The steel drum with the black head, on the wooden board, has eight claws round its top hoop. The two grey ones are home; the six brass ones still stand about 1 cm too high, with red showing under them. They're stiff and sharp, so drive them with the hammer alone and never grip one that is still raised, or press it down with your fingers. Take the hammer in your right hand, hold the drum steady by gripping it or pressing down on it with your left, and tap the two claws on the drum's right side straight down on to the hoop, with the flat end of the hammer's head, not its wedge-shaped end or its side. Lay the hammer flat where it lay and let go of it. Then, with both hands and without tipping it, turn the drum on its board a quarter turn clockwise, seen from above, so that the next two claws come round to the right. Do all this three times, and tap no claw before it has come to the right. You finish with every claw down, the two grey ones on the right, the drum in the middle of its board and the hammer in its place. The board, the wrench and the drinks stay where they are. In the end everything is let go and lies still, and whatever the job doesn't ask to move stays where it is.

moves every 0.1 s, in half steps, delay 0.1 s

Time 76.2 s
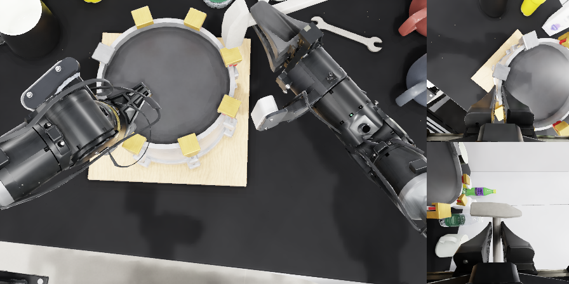C577 R512648325434497575503400499016 L467669294495596528575485565009

R508434499494504495490
R506390498496502496490
R502416496
R500568496
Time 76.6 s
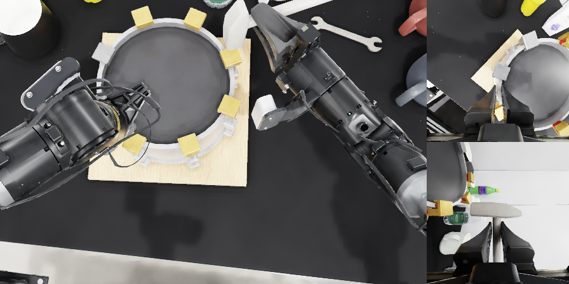C577 R513639325436499577502400500016 L467669294495596528575485565009

R498706498
R502598498494502497490
R508432495492504495490
R506384449496504496490
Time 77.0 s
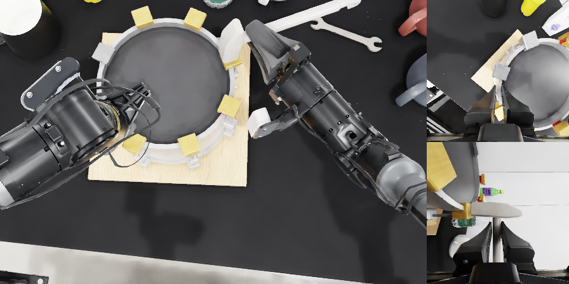C577 R513652325436502576501400503016 L467669294495596528575485565009

R498418406
R492478382
R490524384494498497490
R496530430492500495490
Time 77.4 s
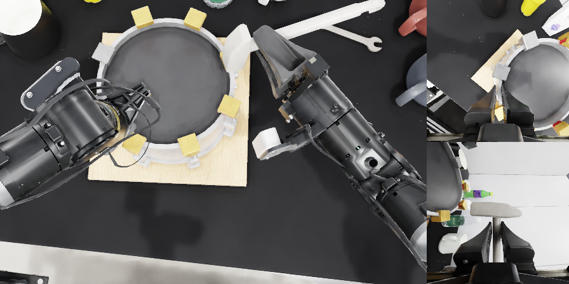C577 R513639310435499576502400500016 L467669294495596528575485565009

R499520468
R497598492494502497490
R498686498492502495490
R500580496496500496490
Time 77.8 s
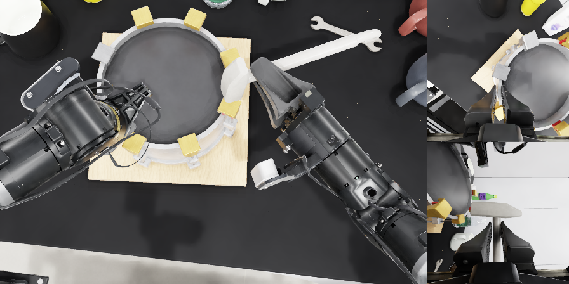C577 R512649306436500577502400502016 L467669294495596528575485565009

R505428490500500500490
R503394490
R499424492
R494578497496498496490
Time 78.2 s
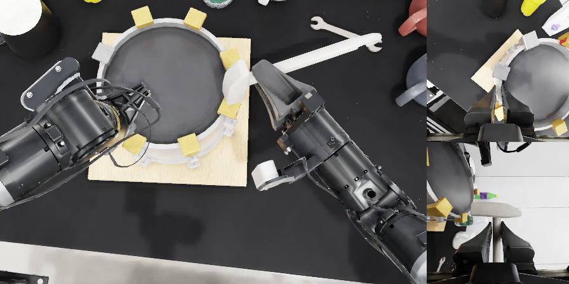C577 R513639306437498577503400500016 L467669294495596528575485565009

R492708501485500487490
R496596496491500491490
R505426490500502498490
R517394493490506505490
